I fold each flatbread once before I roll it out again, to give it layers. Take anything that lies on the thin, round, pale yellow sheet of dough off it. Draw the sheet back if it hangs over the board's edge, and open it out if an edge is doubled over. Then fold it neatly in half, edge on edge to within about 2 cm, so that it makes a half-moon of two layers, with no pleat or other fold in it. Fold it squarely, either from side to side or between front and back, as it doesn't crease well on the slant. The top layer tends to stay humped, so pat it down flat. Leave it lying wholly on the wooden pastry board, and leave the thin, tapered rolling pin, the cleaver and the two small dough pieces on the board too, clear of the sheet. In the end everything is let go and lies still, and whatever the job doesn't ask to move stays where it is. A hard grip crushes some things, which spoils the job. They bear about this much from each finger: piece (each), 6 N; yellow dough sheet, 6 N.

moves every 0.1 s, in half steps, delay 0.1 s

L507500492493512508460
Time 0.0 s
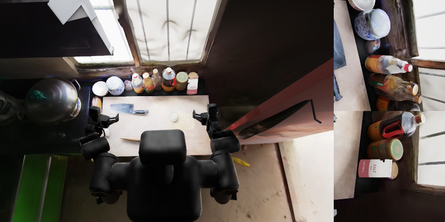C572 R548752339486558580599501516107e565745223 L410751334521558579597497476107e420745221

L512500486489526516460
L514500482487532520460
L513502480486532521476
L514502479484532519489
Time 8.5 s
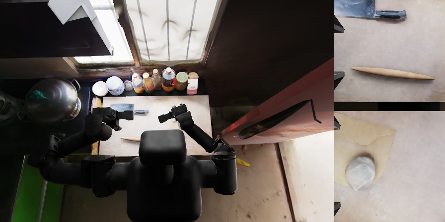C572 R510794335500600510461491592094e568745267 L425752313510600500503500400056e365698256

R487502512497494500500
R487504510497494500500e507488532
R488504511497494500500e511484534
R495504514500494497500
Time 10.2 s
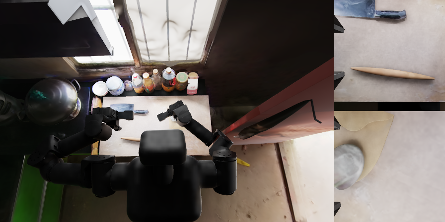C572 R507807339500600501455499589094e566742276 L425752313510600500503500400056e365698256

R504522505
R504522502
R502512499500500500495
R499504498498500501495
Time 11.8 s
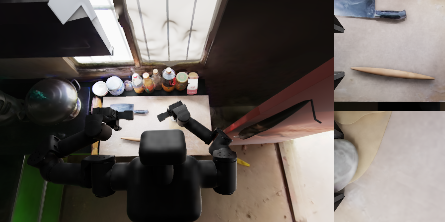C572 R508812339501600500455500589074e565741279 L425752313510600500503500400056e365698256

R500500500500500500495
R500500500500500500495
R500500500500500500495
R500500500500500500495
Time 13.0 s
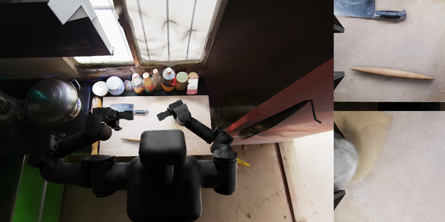C572 R507806339500600499455501589068e567740280 L425752313510600500503500400056e365698256

hold
hold
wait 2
R486496528
R474496555
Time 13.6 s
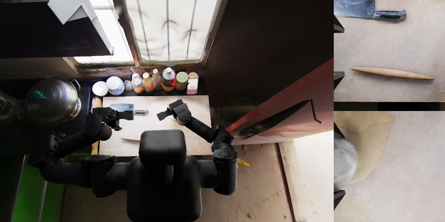C572 R507805340501600500455501589068e567739282 L425752313510600500503500400056e365698256

R476494548
R477494550
R472498559e461472552
R468494564e457466555
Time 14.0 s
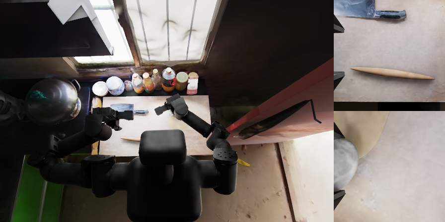C572 R503805349500600499455501589068e561736288 L425752313510600500503500400056e365698256

R482492546
R484506532
R483516528
R485516526
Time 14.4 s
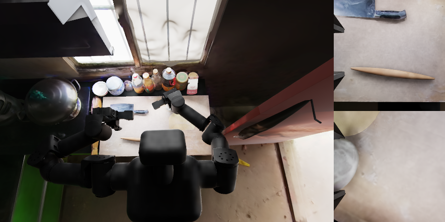C572 R499805358501600500455500589068e554732295 L425752313510600500503500400056e365698256

R490510517
R495512506e494486515
R496516501e498488511
R505514504
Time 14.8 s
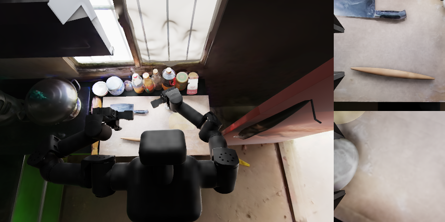C572 R496808361500600500455500589068e550729298 L425752313510600500503500400056e365698256

R504514502
R499514498
R497514500
R499514498
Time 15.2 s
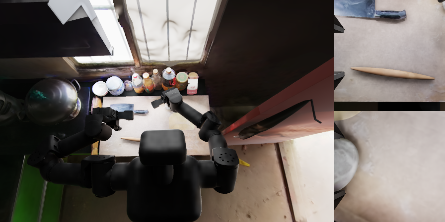C572 R497811361501600500455500589068e549729299 L425752313510600500503500400056e365698256

R499508498500500500518
R496504498500500500518e502494506
R496502498498500501513e502494506
R504500502
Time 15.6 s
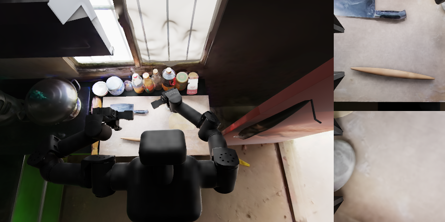C572 R496812361500600500455500589084e548728299 L425752313510600500503500400056e365698256

R504500502
hold
hold
hold
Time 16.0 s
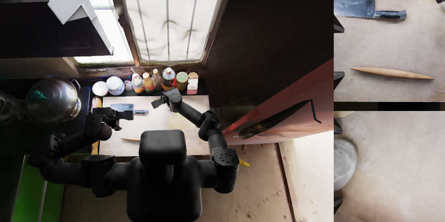C572 R497812361500600500455500589086e549728299 L425752313510600500503500400056e365698256

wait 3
R500470500
R500442500
R507418492506502501495
R516408478506506501495
R524446455504510502495
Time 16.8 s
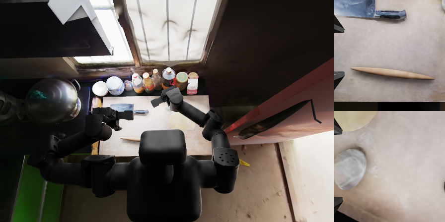C572 R498802360501600500456501590085e554728300 L425752313510600500503500400056e365698256

R530486440507514502495
R534506429506516501495
R533506428504516502495e555514463
R533506430504516502495e555508466
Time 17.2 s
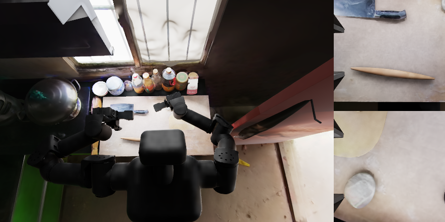C572 R504795348500600505467496594077e567732292 L425752313510600500503500400056e365698256

R535506434506514501495
R531506434506512501495
R529506438503512500495
R523506448501510502495
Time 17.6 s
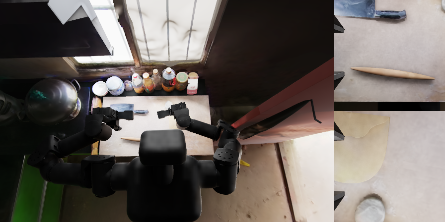C572 R510796338500600509476492597071e575734286 L425752313510600500503500400056e365698256

R519504458501508502495
R513502470503506500495e520496493
R512502476503506500495e516492498
R511500482503504500495
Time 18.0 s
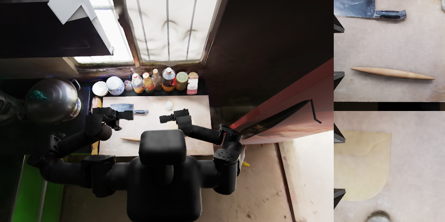C572 R514797328500599510482490598064e579734281 L425752313510600500503500400056e365698256

R509500486501504502495
R506500485500502500495
R508500487500502500495
R508500487501504502495
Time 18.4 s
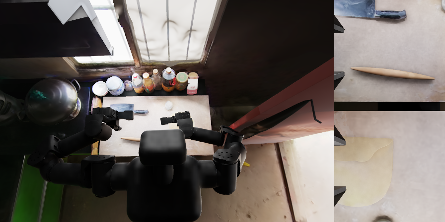C572 R515797326500599511484489598058e581734280 L425752313510600500503500400056e365698256

R508500487503504500495
R506500488502502499495
R504500492500502500495
R502500496500502500495
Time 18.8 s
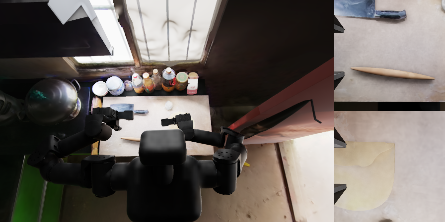C572 R516797324500599512486488598052e582734279 L425752313510600500503500400056e365698256

R502500499500500500495
R500500500500500500495
R500500500500500500495
R500500500501500502495
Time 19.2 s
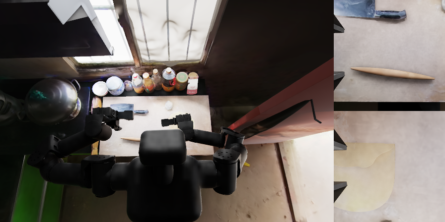C572 R517797323500599512486488598045e582734279 L425752313510600500503500400056e365698256

R500500500501500502495
R502500499500500500495
R500500500500500500495
R500500500500500500495
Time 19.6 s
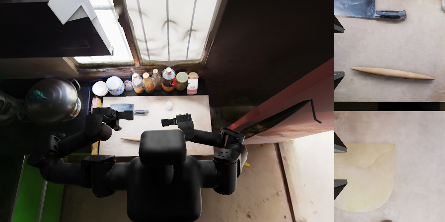C572 R517797323500599512487488598039e583734278 L425752313510600500503500400056e365698256

R500498500500500500495
R500498500500500500495
R500498503500500500495
R500500503500500500495
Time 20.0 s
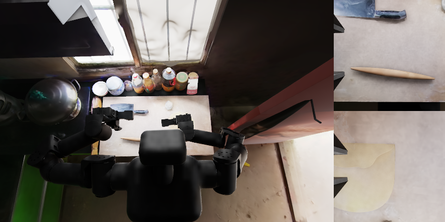C572 R517797323500599512487488598033e583734279 L425752313510600500503500400056e365698256

R500500500500500500495
R500500500500500500495
hold
hold
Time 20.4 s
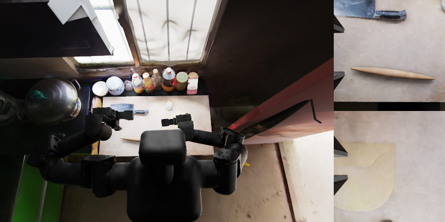C572 R517797323500599512487488598027e583734279 L425752313510600500503500400056e365698256

hold
hold
R500526500490500500500
R500554500482498499500
R500554500482500499500
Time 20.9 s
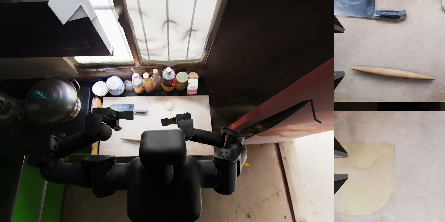C572 R517800323500600507486493599025e582735279 L425752313510600500503500400056e365698256

R499544498487500500500
R497532500
R499528496
R499516496498500501495
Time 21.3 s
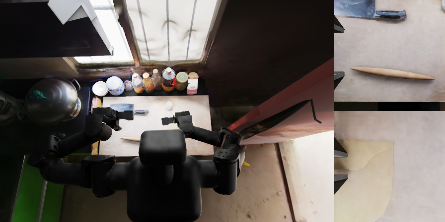C572 R517808324500600501485500599025e579736278 L425752313510600500503500400056e365698256

R499506496497500500495
R499502498500502500495
R497502500500500500495
R499502498500500500495
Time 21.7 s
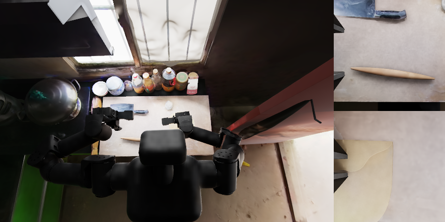C572 R517809323500600500486500599020e579737278 L425752313510600500503500400056e365698256

R499502498500500500495
R500502500500500500495
R500500500500500500495
R500500500500500500495
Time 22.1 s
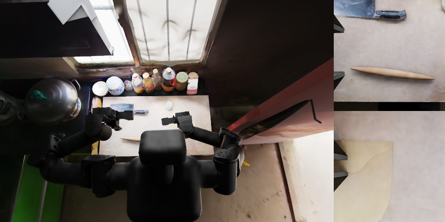C572 R517809323500600500486500599017e579737278 L425752313510600500503500400056e365698256

R500486503503500498508
R499472506509500496500
R496460505512502496500
R498456501512502496500
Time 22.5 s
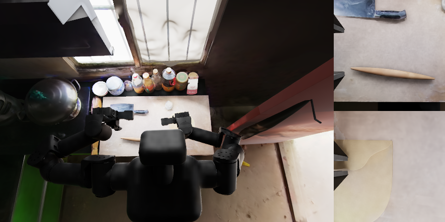C572 R517806324503600504487497599015e579736279 L425752313510600500503500400056e365698256

R500472500509500498500
R498488501
R501496502
R501496502
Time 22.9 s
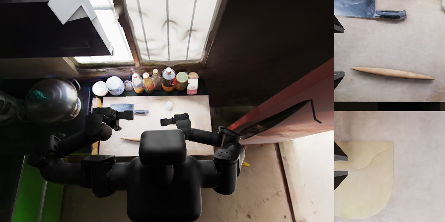C572 R516802324504600508487492599015e579735280 L425752313510600500503500400056e365698256

R501496502
R501496502
hold
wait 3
R500518500490498503514
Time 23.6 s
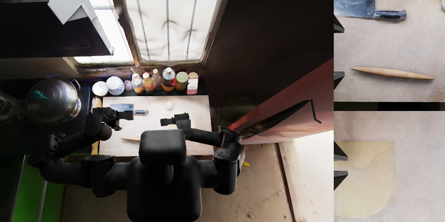C572 R516802324504600508487492599015e579735280 L425752313510600500503500400056e365698256

R500536497480498507510
R503536500486500505506
R500530497
R496518495498500501495
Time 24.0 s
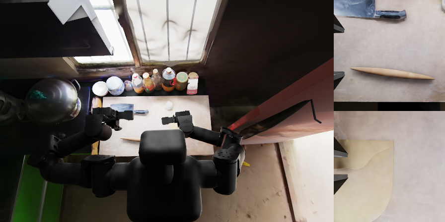C572 R517807324501600500486500599025e579736279 L425752313510600500503500400056e365698256

R498508494498500501495
R498504497498500501495
R498504497500500500495
R498502497500500500495
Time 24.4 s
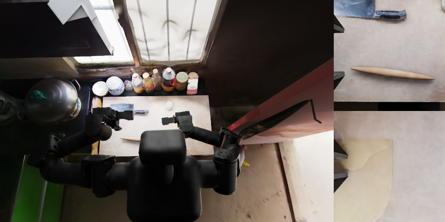C572 R517808324500600500486500599019e579736278 L425752313510600500503500400056e365698256

R498502497500500500495
R499502498498500501495
R499502498500500500495
R500502500500500500495
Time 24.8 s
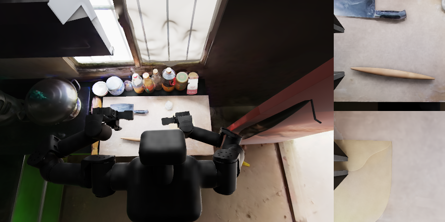C572 R516809324500600500486500599014e579736278 L425752313510600500503500400056e365698256

hold
hold
hold
hold
R500486503505500496500
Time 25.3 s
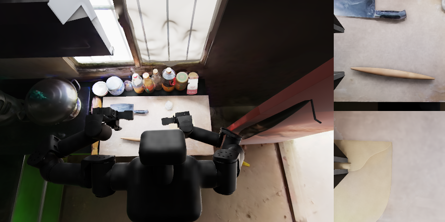C572 R516809324500600500486500599010e579737278 L425752313510600500503500400056e365698256

R499474506509500496500
R496462505512500496500
R498460501512502496500
R500476500508500497500
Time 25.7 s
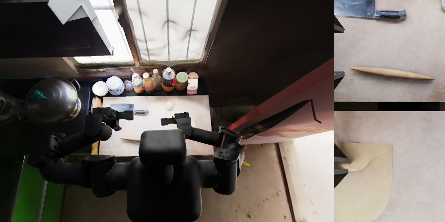C572 R516804324503600506487495599010e579736279 L425752313510600500503500400056e365698256

R500492503
R502496503
R502496503
R502498503
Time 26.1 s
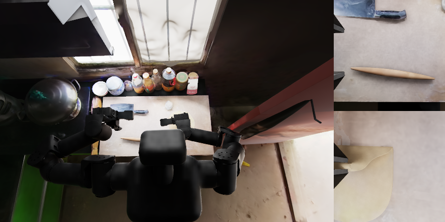C572 R516802324504600508486493599010e579735280 L425752313510600500503500400056e365698256

R502498503
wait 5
R501484492504502499500
R501468482510504497500
R499470468512504499500
R498478461512504499500
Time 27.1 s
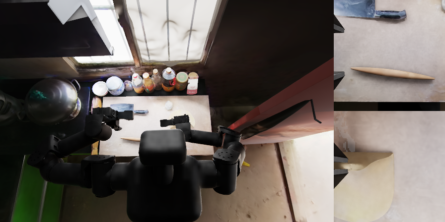C572 R517798322506599513489488599010e580735280 L425752313510600500503500400056e365698256

R501488452512504499500
R500494450510504500500e497522460
R500504450503504500500e497532437
R502516443496508501500
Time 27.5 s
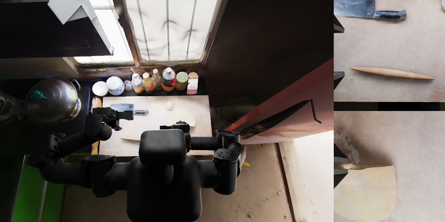C572 R517794314507597522492478597010e580737276 L425752313510600500503500400056e365698256

R502524446494508502500
R500528447492508503500e492526423
R499518468e491518439
R500520473497504502500
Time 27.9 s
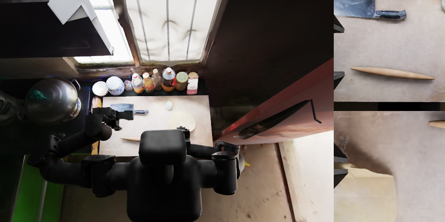C572 R518798306506598520497480598010e579742263 L425752313510600500503500400056e365698256

R498520477498504504500
R498520474495502504500
R498516481e493510448
R499514486498502501500e491510442
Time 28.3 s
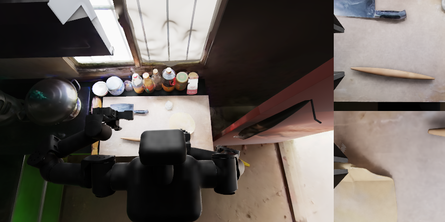C572 R518801303505598520499480598010e579743258 L425752313510600500503500400056e365698256

R500516483498504504500
R499516486
R500514487497500502500
R502516489e494504465
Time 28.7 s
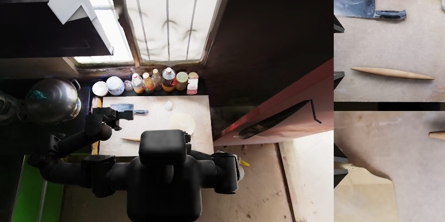C572 R518803301504598520500480598010e578744249 L425752313510600500503500400056e365698256

R501510492e490504463
R500506490
R498502494
R498502497
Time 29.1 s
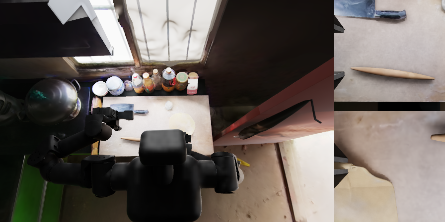C572 R518805301503598519500481598010e577745245 L425752313510600500503500400056e365698256

R498502497
R498502497
R498502497
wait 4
R499484506
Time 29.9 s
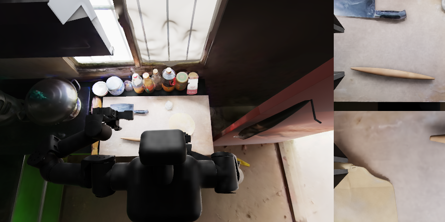C572 R518805300503598519500481598010e577745245 L425752313510600500503500400056e365698256

R498470514500502500500
R497452530504500499500
R496444535508498497500e484506505
R495442546509496496500e481508504
